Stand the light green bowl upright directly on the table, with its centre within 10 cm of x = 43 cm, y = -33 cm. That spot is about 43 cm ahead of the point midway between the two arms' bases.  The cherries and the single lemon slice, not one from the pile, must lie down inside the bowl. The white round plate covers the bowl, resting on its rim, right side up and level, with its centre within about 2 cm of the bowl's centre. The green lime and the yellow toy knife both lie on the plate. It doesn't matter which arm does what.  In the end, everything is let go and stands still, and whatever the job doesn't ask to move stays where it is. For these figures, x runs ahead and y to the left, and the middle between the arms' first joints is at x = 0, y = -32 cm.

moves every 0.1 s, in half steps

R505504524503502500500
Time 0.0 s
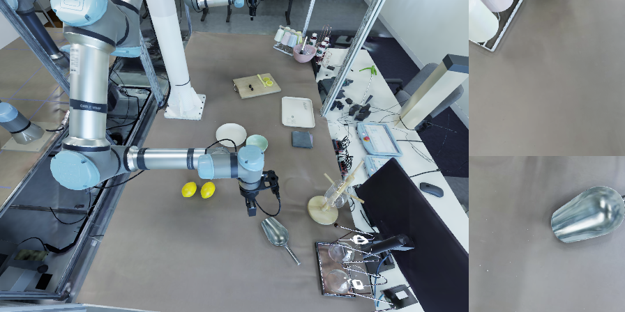C555 R510699329504600496512495401087 L538681734511599497470500405088

R515510581507504501500
R522520658514508502500
R522526728522512506500
R514528758524514509500
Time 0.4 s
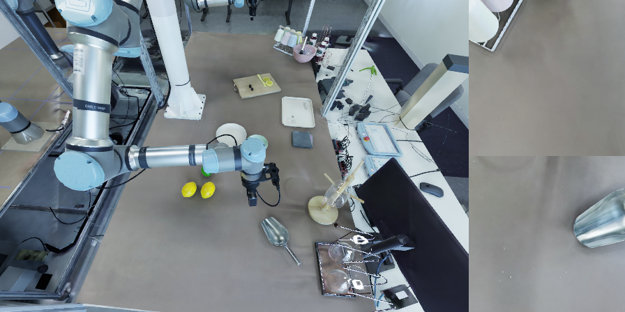C555 R512701344503600500509500400087 L538681734511599497470500405088

R506522708520510508500
R497518670516508506500
R495510609510506504500
R496506567506504503500
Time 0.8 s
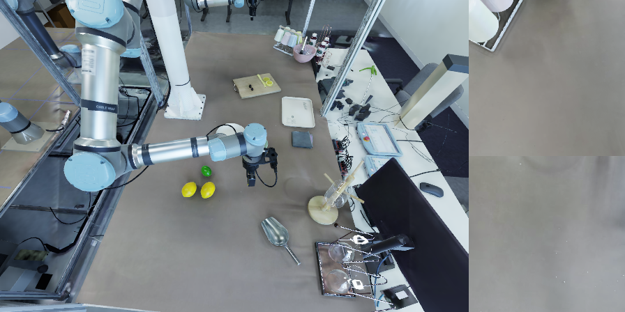C555 R512704366500600507505507400087 L538681734511599497470500405088

R499502537
R499500518
R502498510
R502498507
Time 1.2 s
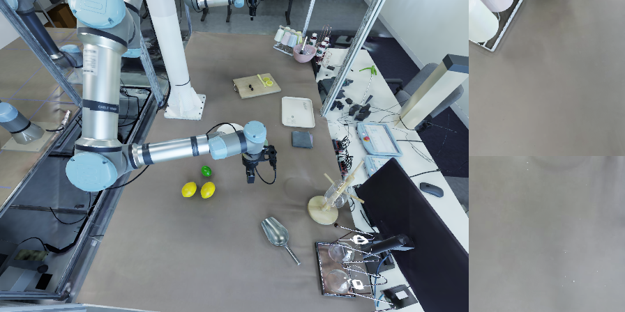C555 R512704369499600508504508400087 L538681734511599497470500405088

R502498504
R502498504
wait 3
R508504515
R526522545503500500500
R548546595506502497500
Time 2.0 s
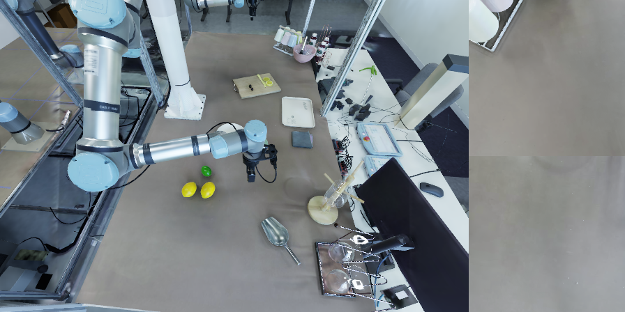C555 R513704371500600509504509400087 L538681734511599497470500405088

R570576652510502498500
R578600706513504498500
R562584675511504499500
R554592703516506501500
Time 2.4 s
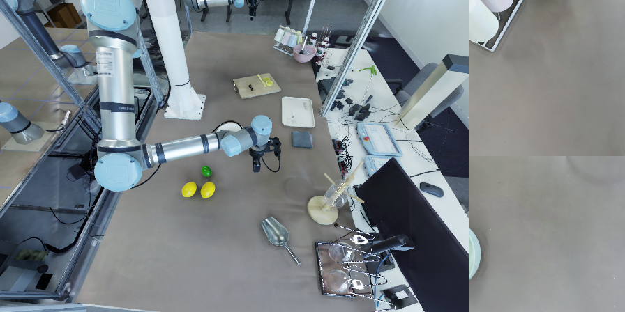C555 R522714392501599513503513401087 L538681734511599497470500405088

R538592713517506502500
R529590715519506503500
R516574685517506502500
R508552631511504502500
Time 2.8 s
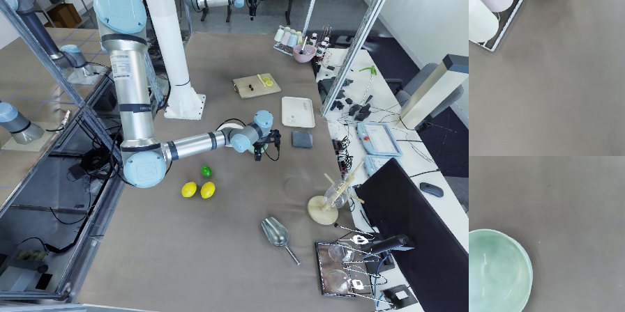C555 R526724416500598520501520402087 L538681734511599497470500405088

R502532581507504501500
R501518541
R501510517
R500506506
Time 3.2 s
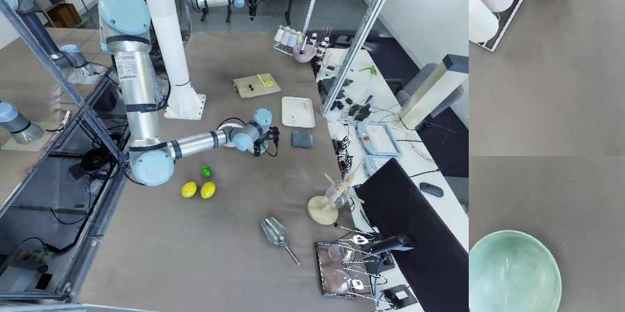C555 R526727423500597523500523403087 L538681734511599497470500405088

R500504500
hold
hold
hold
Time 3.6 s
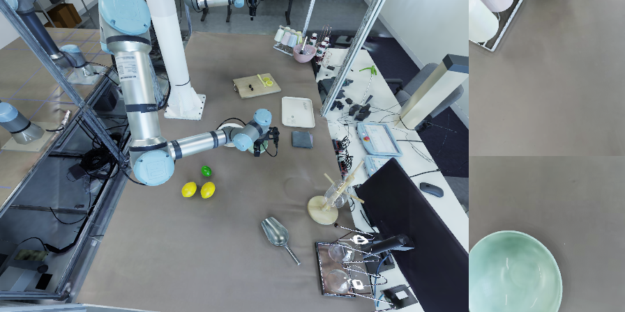C555 R526727423500597523499523403087 L538681734511599497470500405088

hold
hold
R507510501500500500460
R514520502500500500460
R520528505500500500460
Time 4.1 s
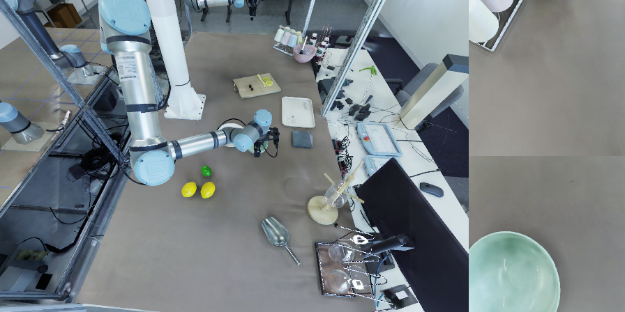C555 R527728423500597522499522403082 L538681734511599497470500405088

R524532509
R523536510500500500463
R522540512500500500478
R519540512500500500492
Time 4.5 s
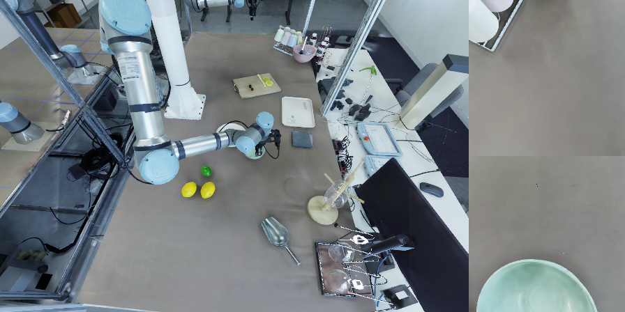C555 R529732424500597522499522403045 L538681734511599497470500405088

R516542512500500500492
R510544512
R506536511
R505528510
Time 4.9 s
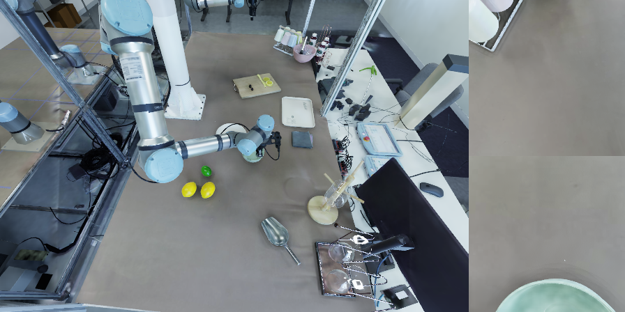C555 R531737425500598522499522402040 L538681734511599497470500405088

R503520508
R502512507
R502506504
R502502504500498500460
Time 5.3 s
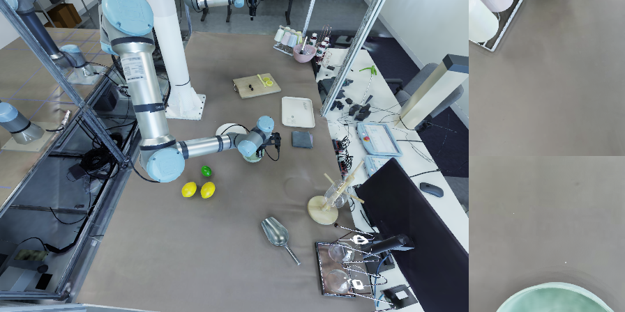C555 R531739425500598522499522402040 L538681734511599497470500405088

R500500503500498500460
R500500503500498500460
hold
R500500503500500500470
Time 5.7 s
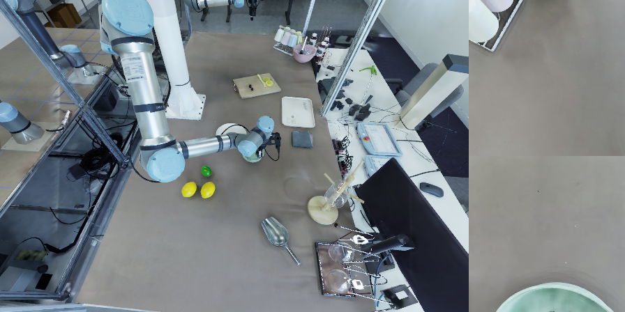C555 R531740425500598522500522402008 L538681734511599497470500405088

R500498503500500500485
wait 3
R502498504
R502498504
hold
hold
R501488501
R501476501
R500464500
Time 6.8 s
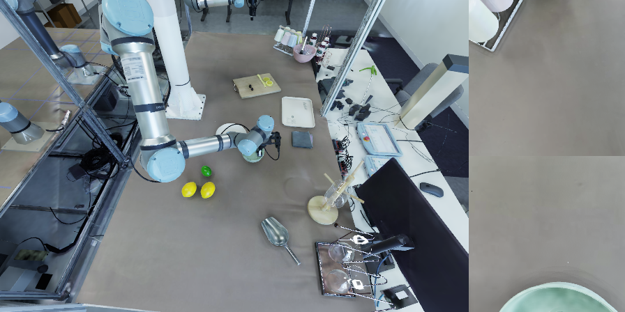C555 R531738426500598522500522402000 L538681734511599497470500405088

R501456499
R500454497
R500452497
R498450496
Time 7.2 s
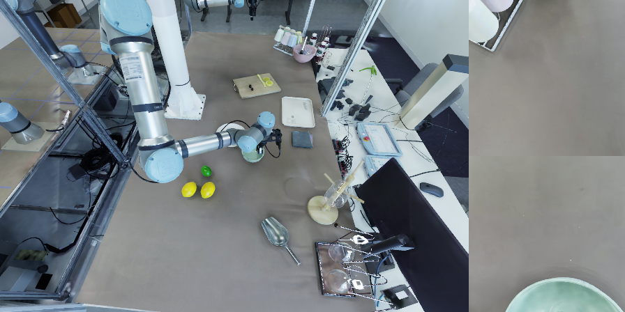C555 R531733426500598522500522402000 L538681734511599497470500405088

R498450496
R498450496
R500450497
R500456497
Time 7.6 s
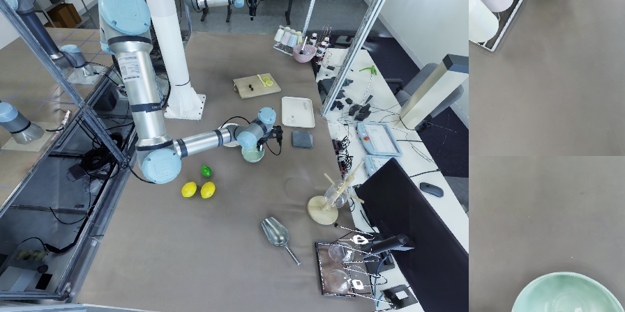C555 R531727426500598522500522402000 L538681734511599497470500405088

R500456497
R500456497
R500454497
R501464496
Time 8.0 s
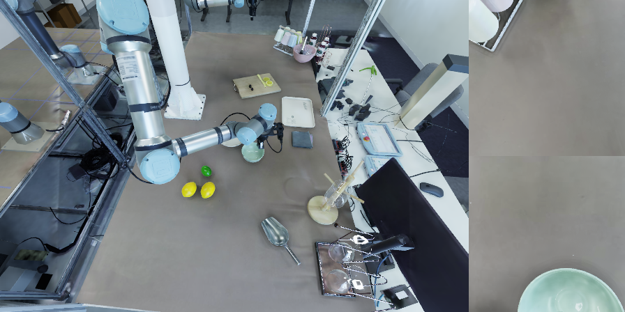C555 R531722426500598522500522402000 L538681734511599497470500405088

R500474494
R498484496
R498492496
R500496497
